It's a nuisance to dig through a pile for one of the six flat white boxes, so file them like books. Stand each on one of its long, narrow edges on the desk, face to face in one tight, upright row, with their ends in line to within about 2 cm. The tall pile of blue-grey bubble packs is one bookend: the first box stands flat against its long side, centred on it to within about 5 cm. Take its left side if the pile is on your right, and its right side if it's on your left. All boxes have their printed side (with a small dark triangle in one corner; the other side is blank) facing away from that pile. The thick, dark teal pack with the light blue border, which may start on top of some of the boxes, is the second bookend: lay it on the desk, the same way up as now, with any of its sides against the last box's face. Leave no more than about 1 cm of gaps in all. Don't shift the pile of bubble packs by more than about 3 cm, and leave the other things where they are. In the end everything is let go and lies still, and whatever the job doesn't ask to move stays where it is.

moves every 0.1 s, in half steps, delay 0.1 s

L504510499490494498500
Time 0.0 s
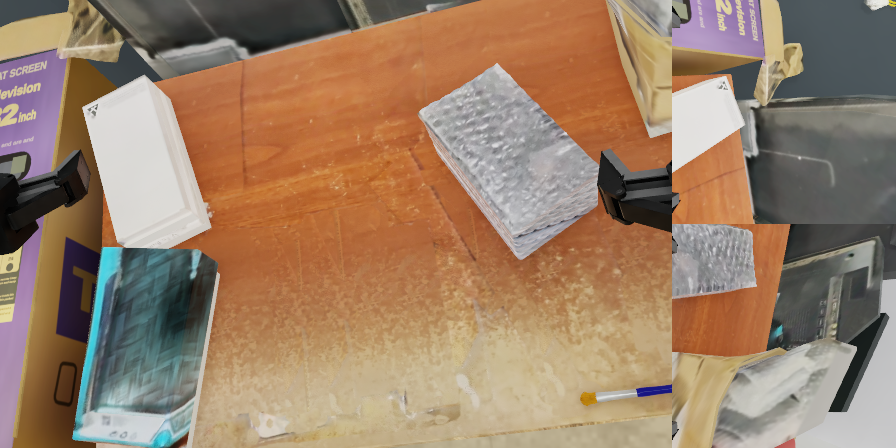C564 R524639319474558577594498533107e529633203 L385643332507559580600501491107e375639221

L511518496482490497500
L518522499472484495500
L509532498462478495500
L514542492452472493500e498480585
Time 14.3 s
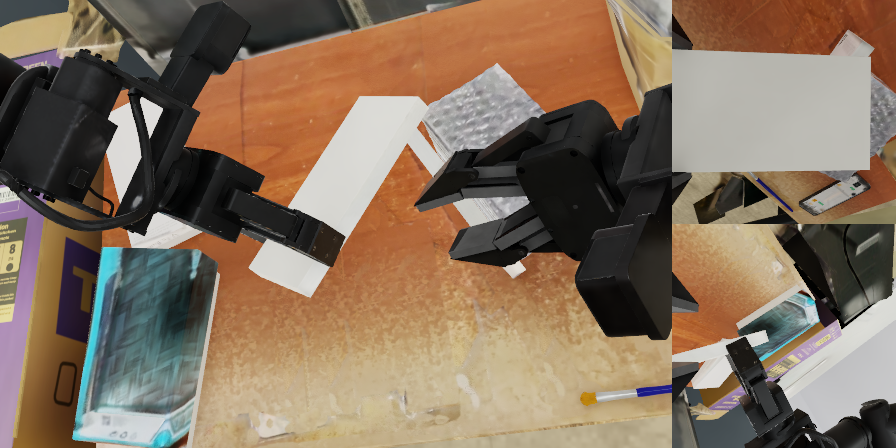C564 R483627297411546496459426553039e578576241 L459643299555581477567442454084e361596276

R507480487516472499500 L558472474497524483490e555512519
R503488494510486500500 L531486488498510489490
R500494502 L511496498
hold
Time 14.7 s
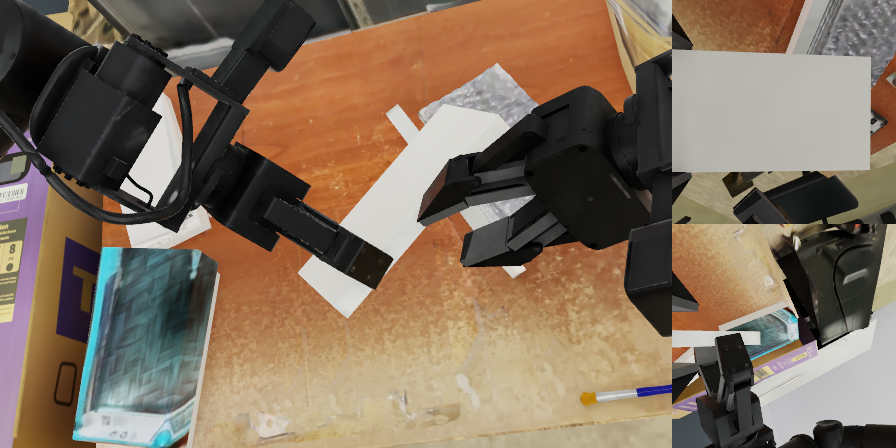C564 R484624296412546489454423543039e576582243 L466639296558576471557437448084e369597280

Re498508498
Re498508498
hold
hold
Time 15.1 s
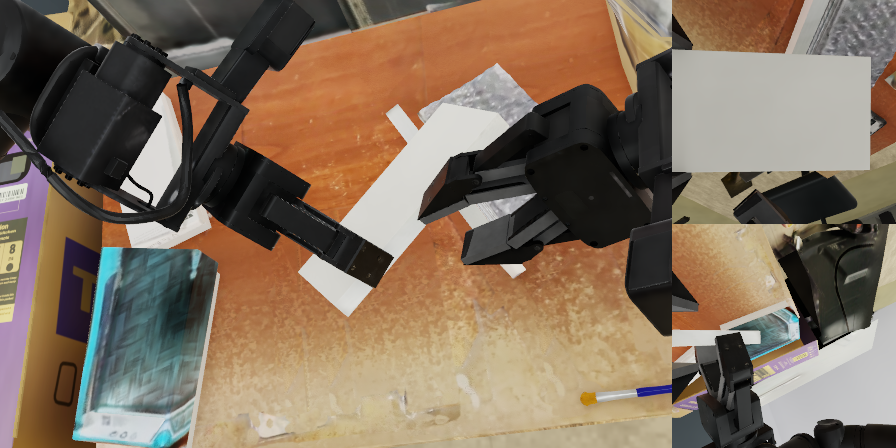C564 R484624296412546490454422543039e576582242 L466639296558576471557437448084e369598279

hold
hold
hold
hold
hold
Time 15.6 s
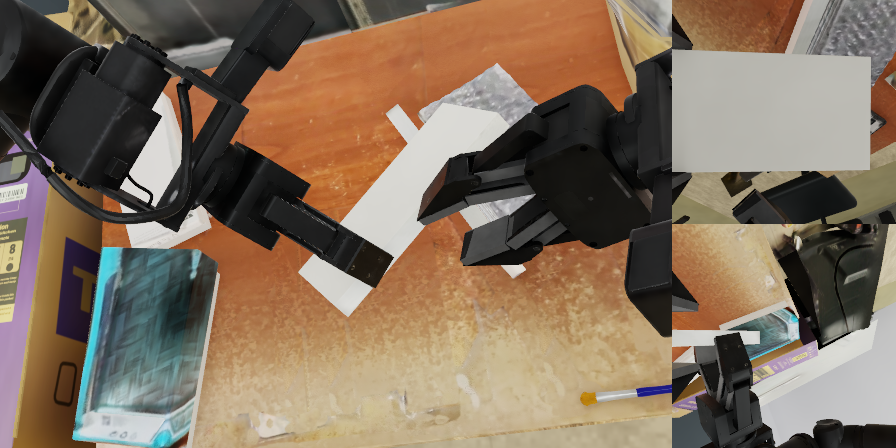C564 R484624296412547489454422543039e576583242 L466639296558576471557436448084e369598279

hold
R488514510500500500495
R475528522500500500495
R470530529500502500491
R472526531500502500493
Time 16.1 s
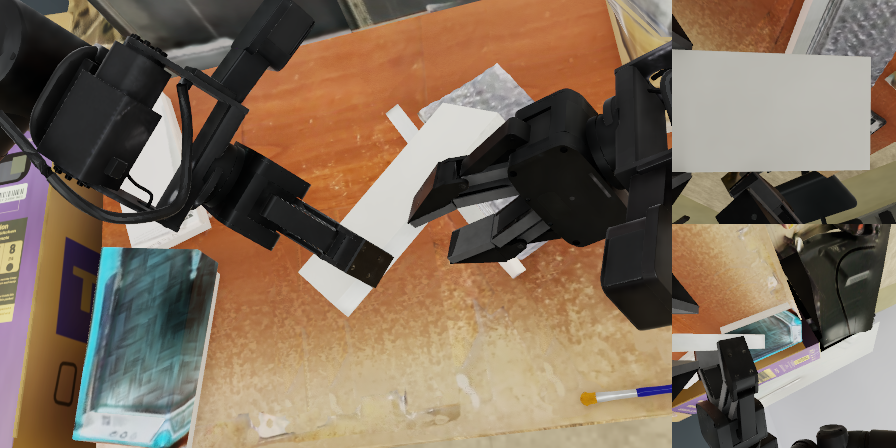C564 R480628298412547489453423543034e574589244 L466639296558576471557436448084e369598279

R484514519500502500488
R496502509500502500491 Le497490504
R501498504502500500494 Le497490504
L496500501
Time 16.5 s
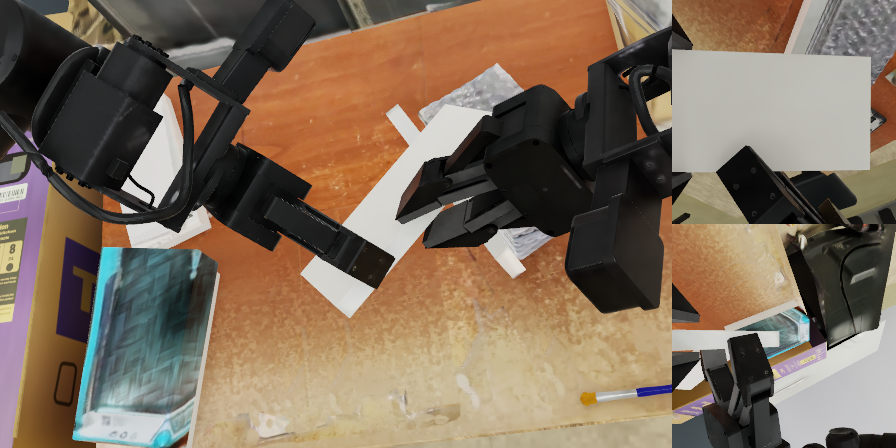C564 R478631301412547489453423543022e571595246 L467639296558576470557436449084e369597280

R501500504
R501498504
hold
R500500502500500500486
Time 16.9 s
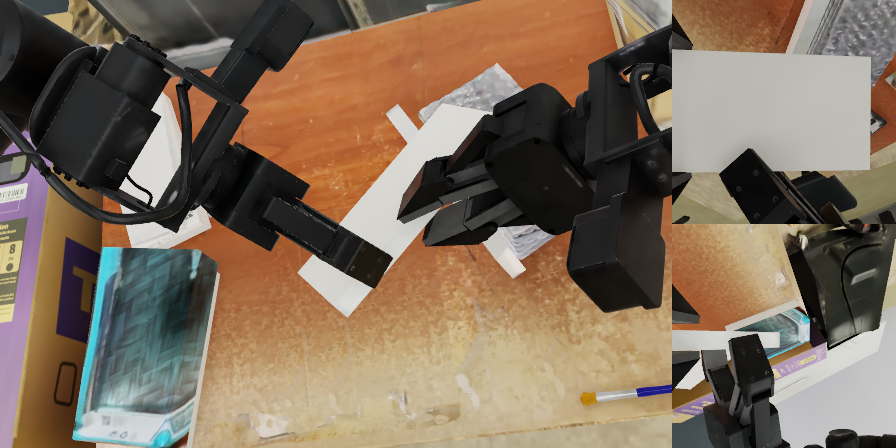C564 R478631301412547489453423542021e571595246 L466639296558576471557436448084e368597280

R500500502500500500486
R500502500498500500492
R502502498498500500493
R502502498500500500494 L500500500500500500524
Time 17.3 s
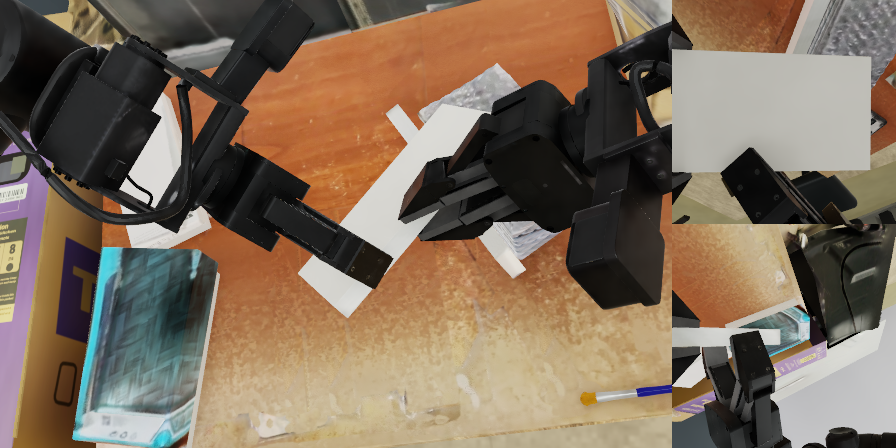C564 R478631301412547489453422543014e571595246 L466639296558576471557436448084e368596280

R500502500500500500494 L500498502500500500524
L488480512500500502519e492472509
L473462523500500502506e485456513
R489500502494512501490 L437486543504482513500
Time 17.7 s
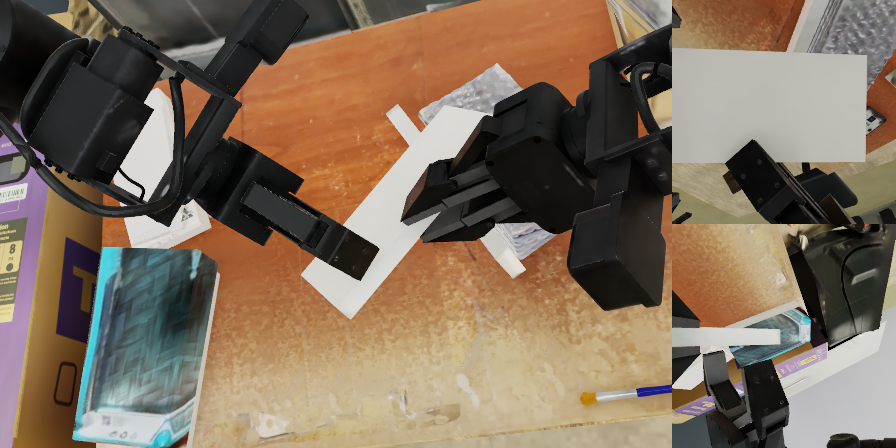C564 R478631301412547489453423543014e572594245 L464635298558576470557436449107e365593279

R481502504489522502490 L411518550506466523500
R474506499484532501490 L398548544505460529500
R467508500480542500490 L403558538505458529500
R463508493477542502490 L404564535504456531500
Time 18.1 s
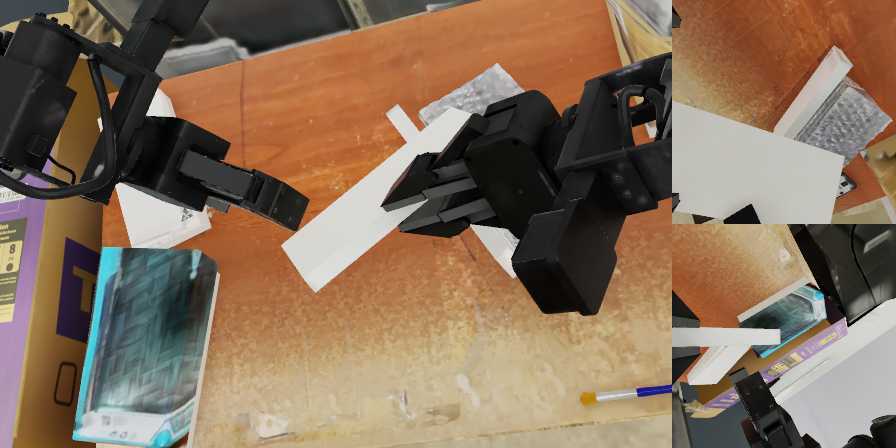C564 R473632304411546504465427559014e574590242 L447640308550586487578449463107e354589276

R461508492477542502490 L405566531504456531500
R460510494477542502490 L405566529505458529500
R460506494477542504490 L405566531503458529500
R464508495477542504490 L405564531503456529500
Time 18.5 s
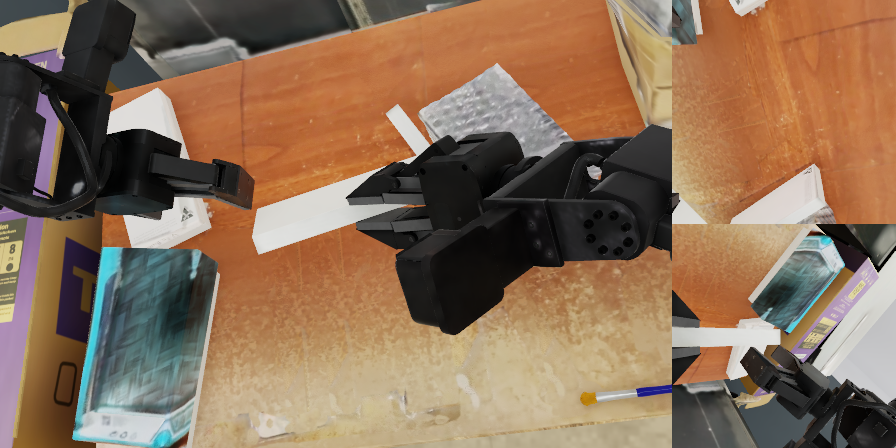C564 R466634306416547527490438578014e576585238 L427653316531595505595470491107e344590268

R466510498477542504490e483562482 L405564531505456529500e483526470
R473516501477544506490e473580481 L407566529505458529500e492528476
R480516506478544506490 L411564530503458527500
R492524509479544504490 L426550523502466523500
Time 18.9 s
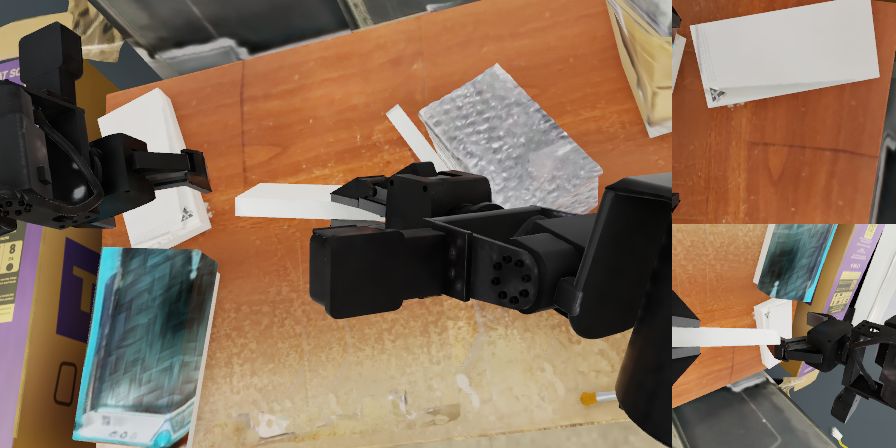C564 R462639307428553545519453586014e572596236 L407665324506599516597491521107e341594262

R500526512480544506490 L444542514501474518500
R507532516479544504490 L475524505500488508500
R517544518477546504490 L494512497
R524558515473546501490 L501504496
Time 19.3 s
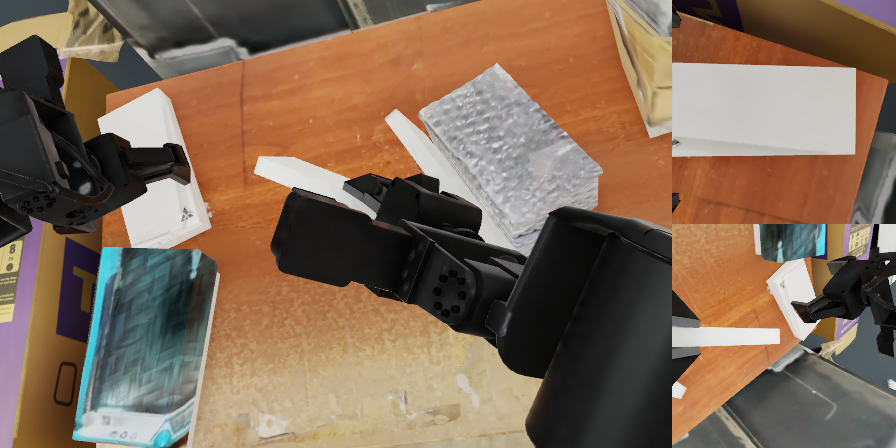C564 R463643311443557559549466580014e561613232 L397671328494598517593499536107e341596261

R530568514471548501490 L499504496
R532568514471548501490 L499504496e498486508
R525548521477546504490 L499504496e498484510
R517532519483538503490
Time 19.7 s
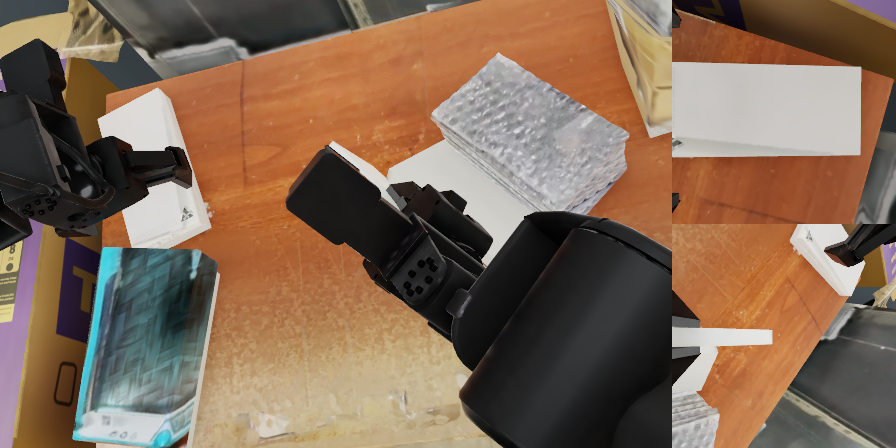C564 R468656314464569563574480564014e543629228 L397671327494598516593500536107e341595262

R512524514487530502490
R506510509494516501490
R505500507
R505496507
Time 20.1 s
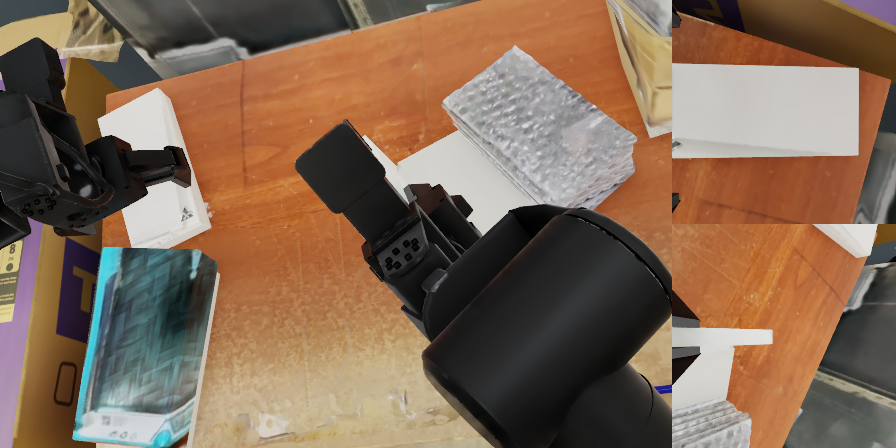C564 R470660316473574562584486552014e529636225 L397671327494598517593500535107e341594262

R503498507
R503498505
R504498503
hold
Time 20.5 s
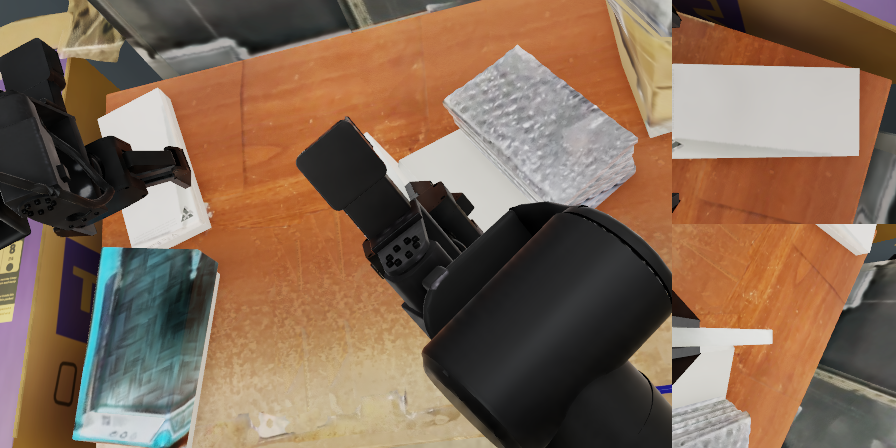C564 R470660316474574562584486552014e530636226 L397671327494598517593500536107e341594262

hold
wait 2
R502502500506496503490
R504506499509494506490
R508516491509492506490
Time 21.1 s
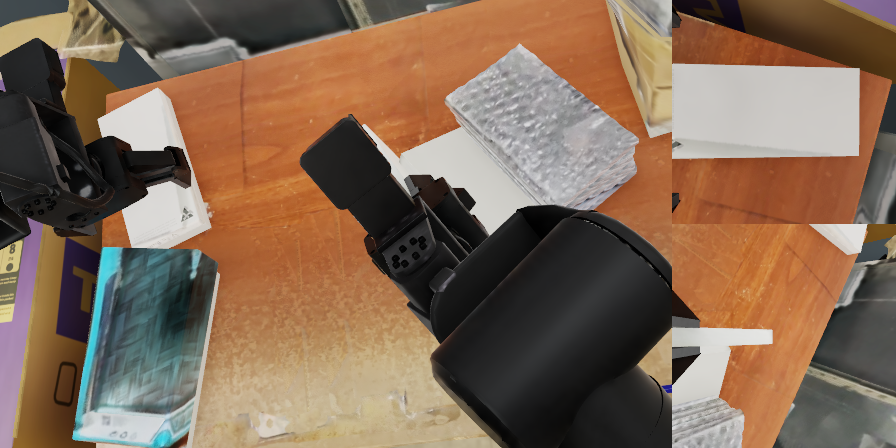C564 R470659317472570565584486552014e533634224 L397671327494598517593500536107e341594262

R508520489511490508490
R510522490511490508490
R510522488511492508490
R508510489504494503490
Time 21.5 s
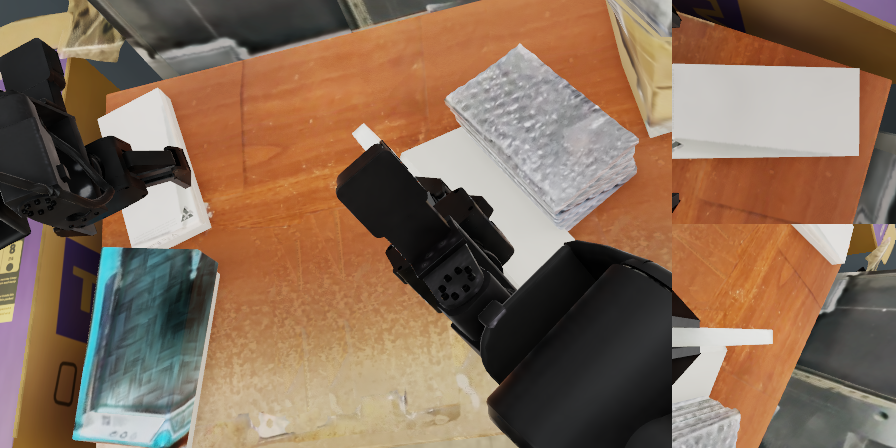C564 R472660317463561570582486556014e544628218 L397671327494598517593500536107e341594262

R506498491
R506480503
R505476505
R505476505502498502490
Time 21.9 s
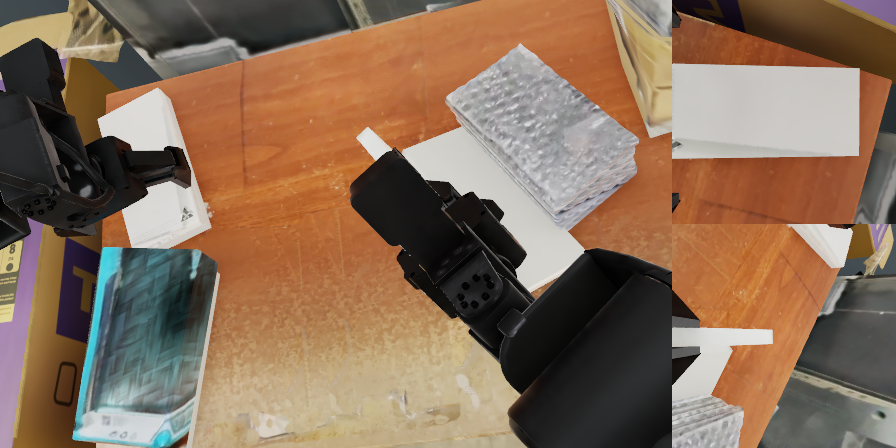C564 R473659316462561570581486557014e547626216 L397671327494598517593500536107e341594262

R505476505500496502490
R509476506
R510474510500496500490
R510478510
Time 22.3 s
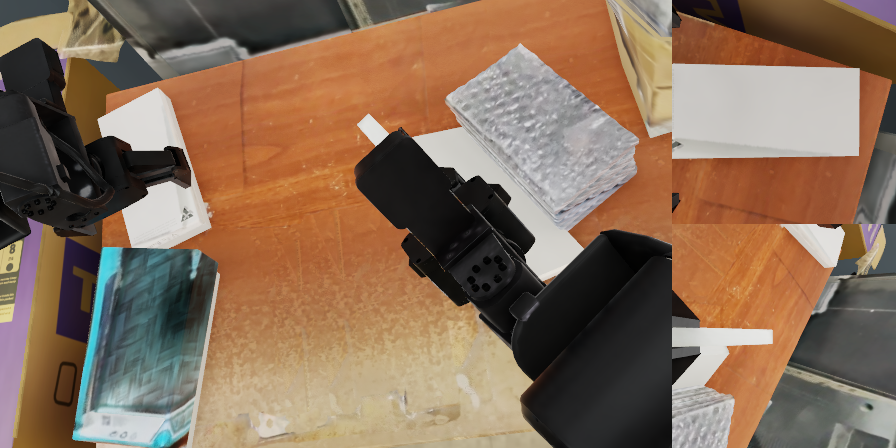C564 R475655318460561569580486558014e548626217 L397671327494598517593500536107e341594262

R512480510
R513484509
R512484510
R512492510
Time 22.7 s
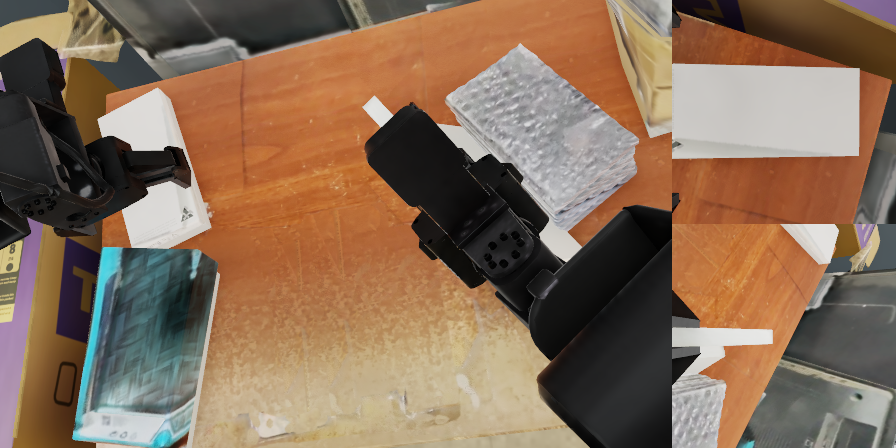C564 R478651320460560569580486559014e549625219 L397671327494598517593500536107e341594262

R512496510
R511502508
R507506505
R504506503
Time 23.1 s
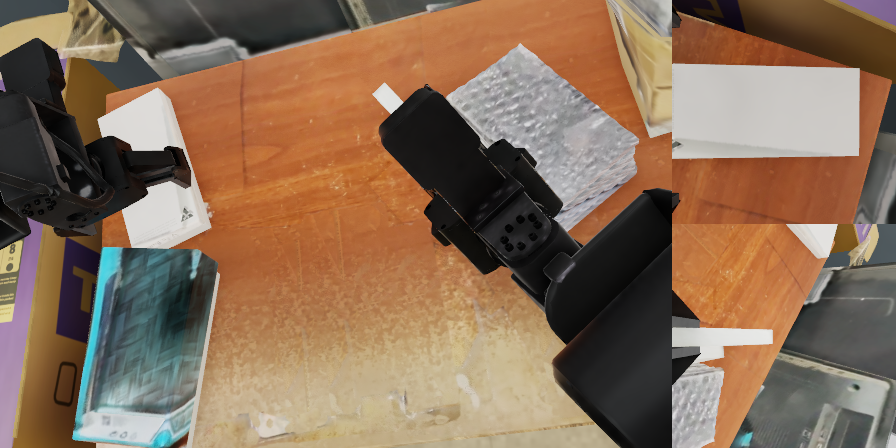C564 R480650322460560569580486559014e550624220 L397671327494598517593500536107e341594262

R500504498
hold
R498504498
R498504498
R498504498
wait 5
R504512503
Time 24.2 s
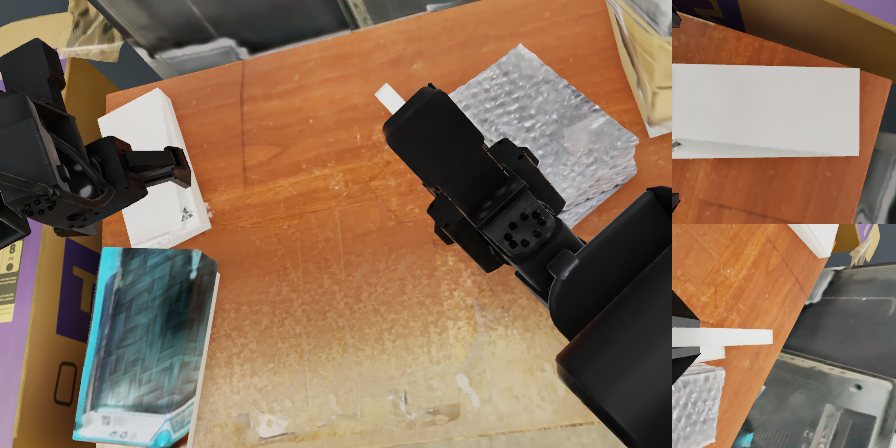C564 R480651322459560569579486559014e551624220 L397671327494598517593500536107e341594262

R507524505499500504490
R513536507495500505490
R517542507493500507490
R520526512492500509490
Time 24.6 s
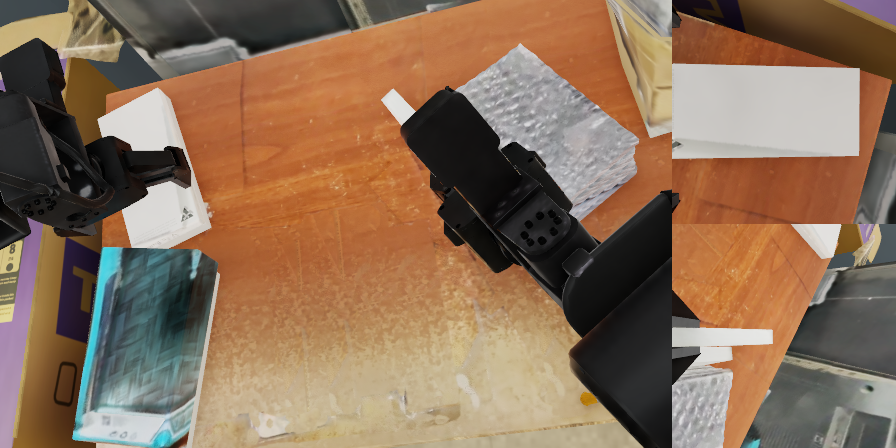C564 R482657323456560567579491560014e552623219 L397671327494598517593500536107e341594262

R520514512492502509490
R516500513495502507490
R512498510497500506490
R506496509
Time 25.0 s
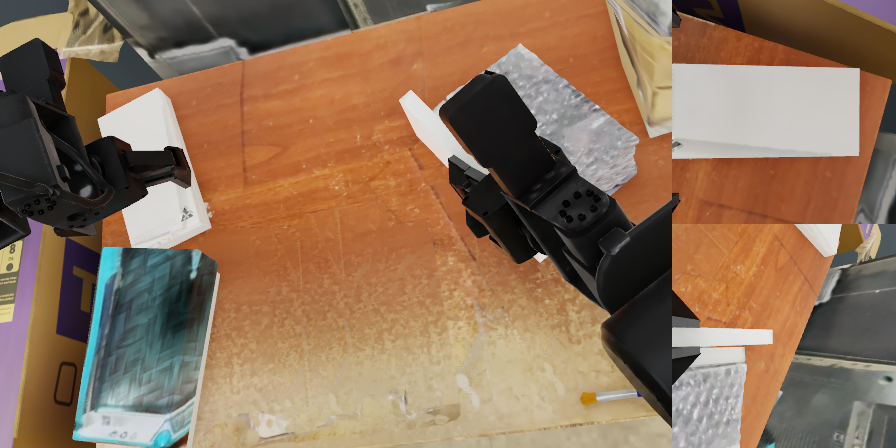C564 R484659324453561564580498561014e552623219 L397671327494598517593500536107e341594262

R503496505
R497498493505502493490
R493498484511502486490
R493508474510498488490
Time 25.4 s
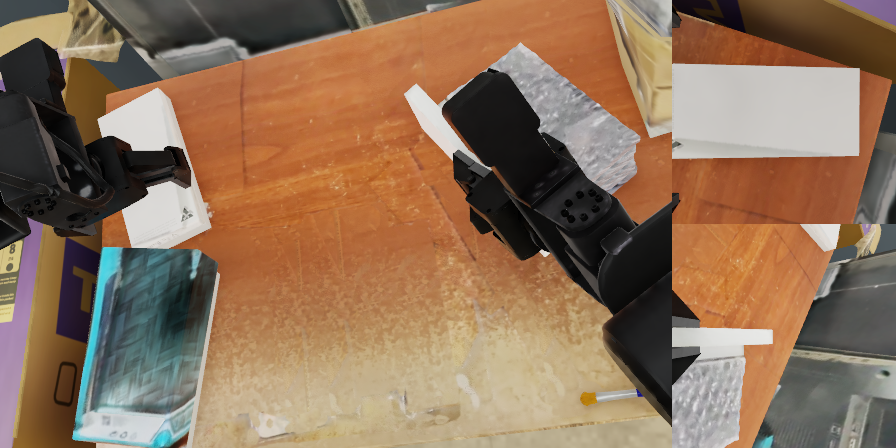C564 R485659325456561566580494559014e553622218 L397671327494598517593500536107e341594262

R499516471508498489490
R506520479503500493490
R503516486
R505508495
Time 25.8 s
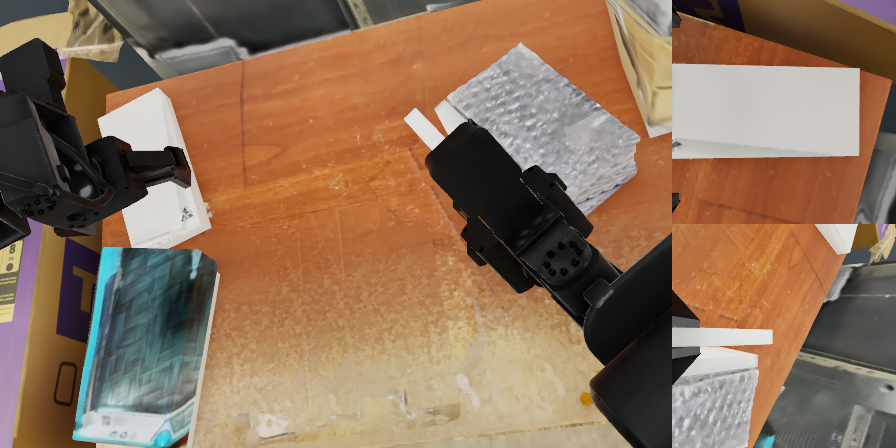C564 R485661320459560569579486560014e554620214 L397671327494598517593500536107e341594262

R502504498
hold
hold
R502504502
R502508502
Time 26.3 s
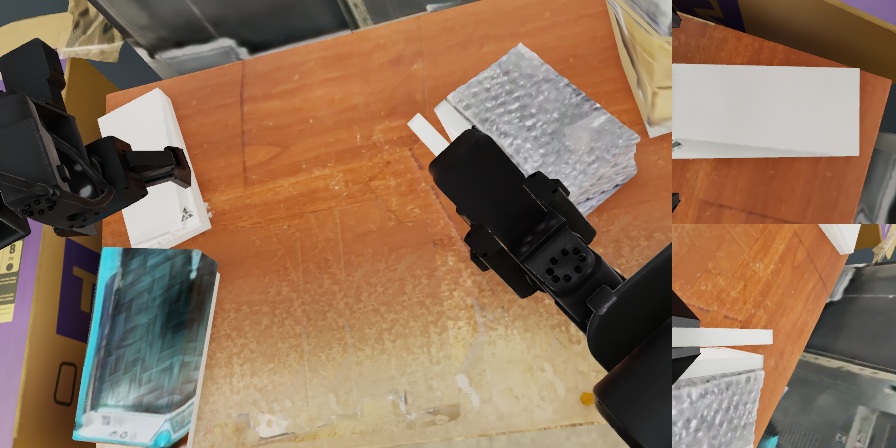C564 R486663320459560569579486560014e555620213 L397671327494598517593500536107e341594262

R502506500
R500506500
R500510500
R500500500
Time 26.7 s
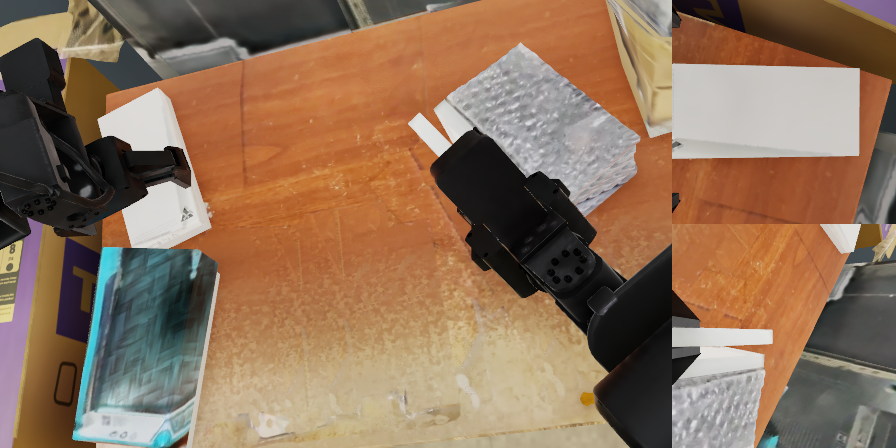C564 R486663320459560569579486559014e555620213 L397671327494598517593500536107e341594262

R500500500
hold
hold
hold
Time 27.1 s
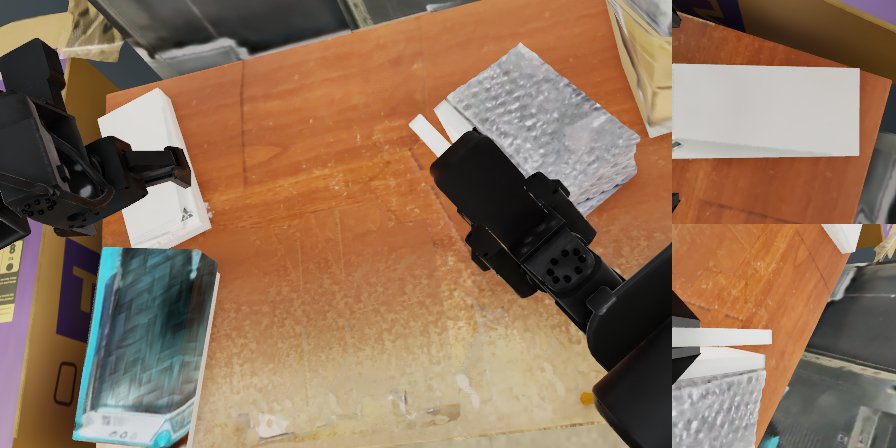C564 R486663320459560569579486560014e555620213 L397671327494598517593500536107e341594262

R500502500
R500504500
R500504500502500500514
R500502500502500500508
R500502498500500500505
hold
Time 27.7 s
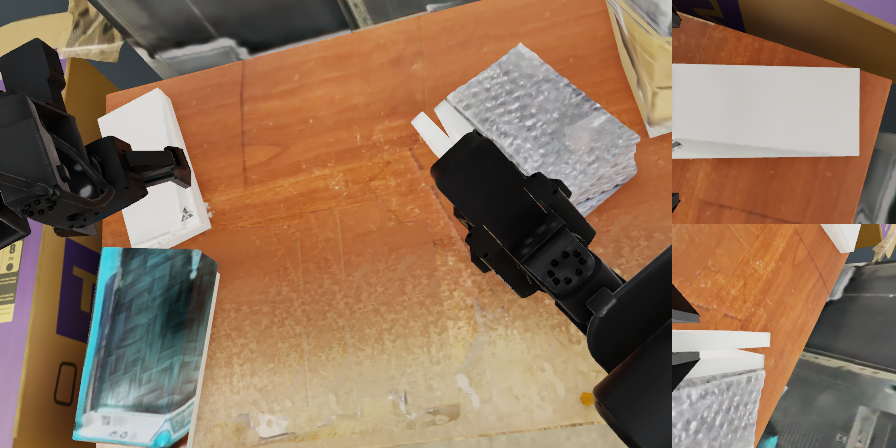C564 R485664320459559569579485559022e555620213 L397671327494598517593500536107e341593262

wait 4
R504482503 L510474502
R506462503 L518448503e498474512
R499434516501494496500 L551442500513520496495e496474509
R494416529499490494500 L578452486523540494495
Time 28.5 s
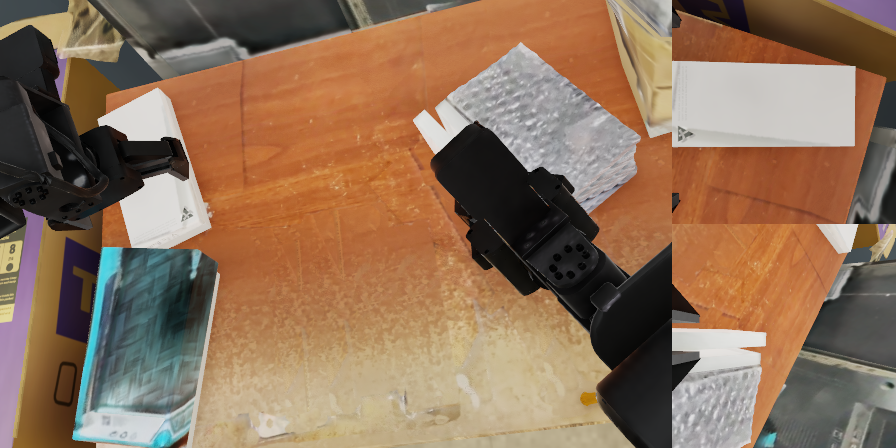C564 R486660320459561568579486560022e556619215 L401665327495598518594499534106e341591263

R507438538501474484500 L592480469524548492491
R524474535499462473500 L588498468526548493493
R537498531494460468494 L589510462526548493491
R533500529496458469494 L591512458524548492494
